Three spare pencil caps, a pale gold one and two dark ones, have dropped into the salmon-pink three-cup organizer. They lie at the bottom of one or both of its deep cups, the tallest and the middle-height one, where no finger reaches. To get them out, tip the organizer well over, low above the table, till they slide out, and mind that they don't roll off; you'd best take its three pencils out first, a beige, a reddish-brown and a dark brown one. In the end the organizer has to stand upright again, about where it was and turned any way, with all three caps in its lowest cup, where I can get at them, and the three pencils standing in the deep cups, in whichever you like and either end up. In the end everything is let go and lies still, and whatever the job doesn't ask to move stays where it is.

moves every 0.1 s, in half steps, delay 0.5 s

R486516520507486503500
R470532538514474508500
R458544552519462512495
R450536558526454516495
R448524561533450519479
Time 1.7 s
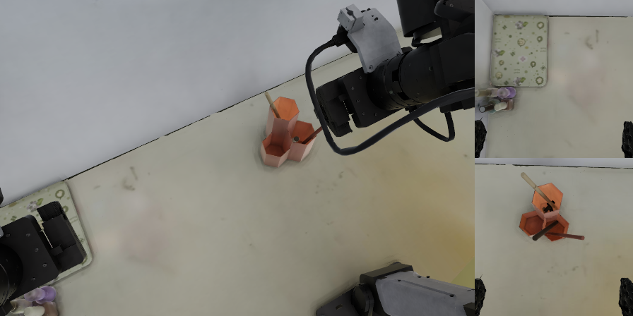C565 R539607319477589540588501548094 L439604267474586543588503547094

R446524561535448520482
R448524557535446520473
R449522553534446522482
R453524550534444522474
R456526543533446521482
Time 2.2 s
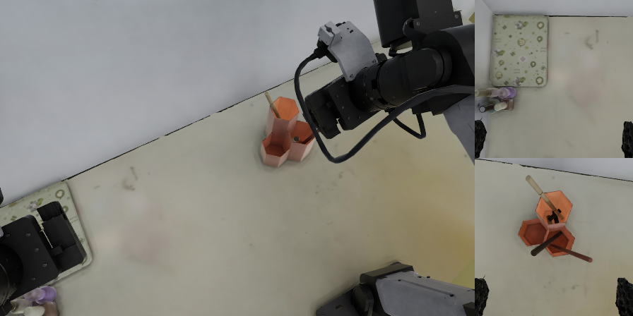C565 R535619326468586539578500562081 L439604267474586543588503547094

R462512530528456517491
R465506523526458516500
R467504517524462516500
R473510515519464516500
R476510508514470514500
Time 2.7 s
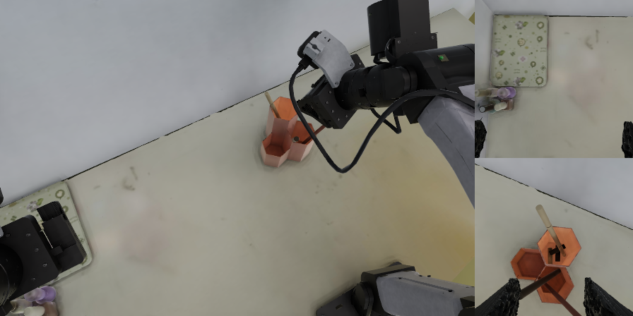C565 R529629335450577540559496581038 L439604267474586543588503547094

R478506507514472514500
R480504503515474512500
R482508502512474513500
R482510502512474513500
R483510500510474513500
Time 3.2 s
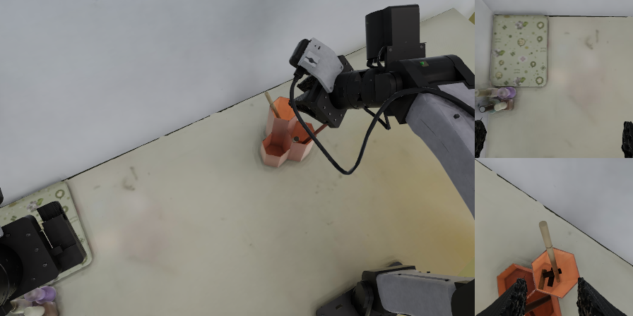C565 R526633339439570538544490589038 L439604267474586543588503547094

R484506498508478512500
R486500497506484511500
R488496493505488510500
R490496494501490509500
R490496494501492509500
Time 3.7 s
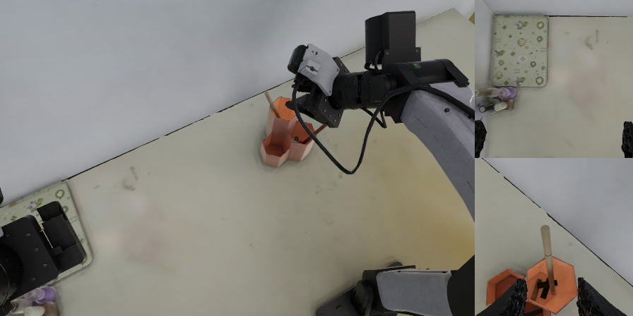C565 R524636340433566535534485593038 L439604267474586543588503547094

R491494495499492508500
R493496495500494506500
R495498496499496504500
R497498497
hold
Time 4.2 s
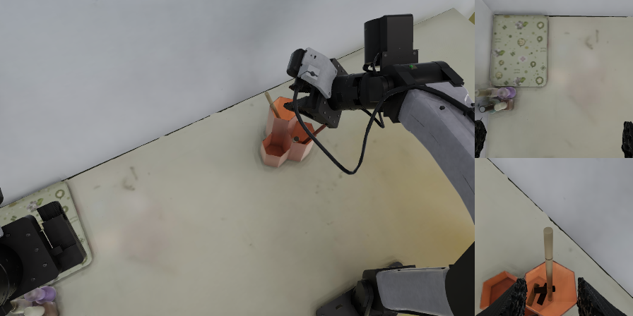C565 R523636341430563533529483594038 L439604267474586543588503547094

hold
hold
hold
R484518509
R467534517
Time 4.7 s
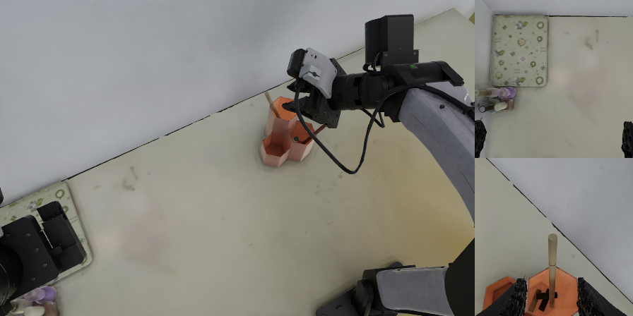C565 R523636340428561532527483595038 L439604267474586543588503547094

R461540523
R459540523
R472526521503506499500
R483518521503508499500
R488514519503508497500
R489514517501508496500
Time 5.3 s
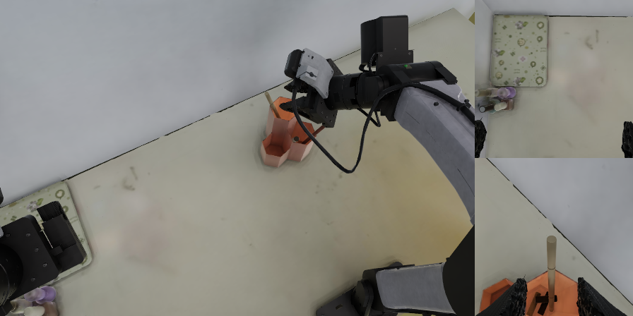C565 R520639341427561529526485595038 L439604267474586543588503547094

R491512512501508496485
R495512509500508496485
R500510506500508496492
R500510506500506496500
R500510506500506496500
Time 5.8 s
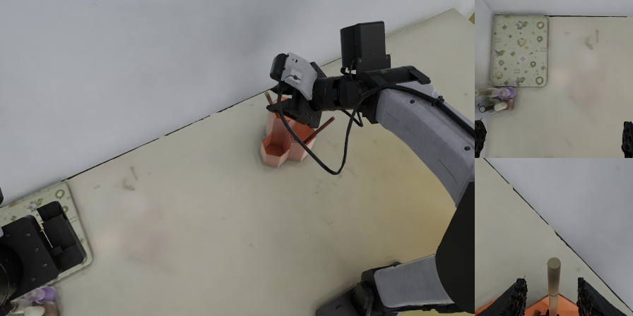C565 R515642344426560530525484595034 L439604267474586543588503547094

R498510506500506496500
R499508504500506496478
R499506502499504497478
R501502503500502500493
hold
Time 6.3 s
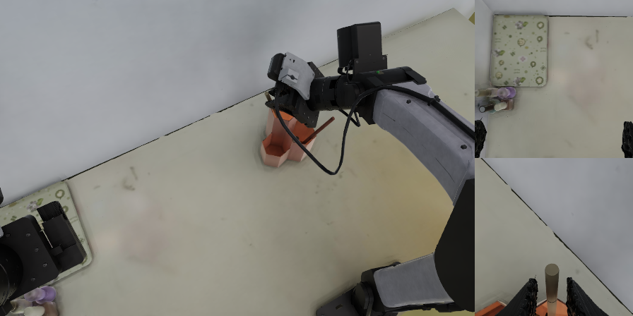C565 R515643344426560531526484595023 L439604267474586543588503547094

hold
hold
hold
hold
R507480494500498506496
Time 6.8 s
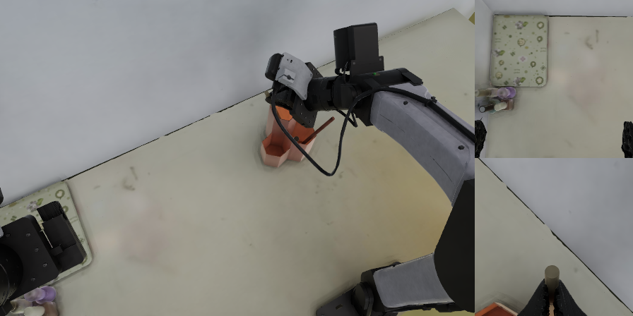C565 R515643345428561532528483595006 L439604267474586543588503547094

R511456489503498514496
R504428484502496516496
R497402480504496519496
R485376477505494515496
R478356481508494514496
R473352481506496511496
R474364473503496510496
R472372468499496508496
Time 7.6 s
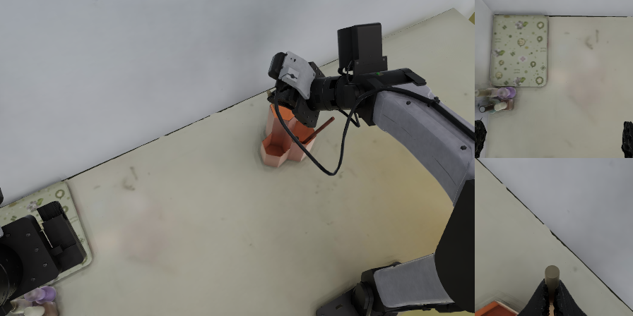C565 R516642344426560531529486595006 L439604267474586543588503547094

R474376466500496506496
R484404470
R493436474
R500464477
R501466481
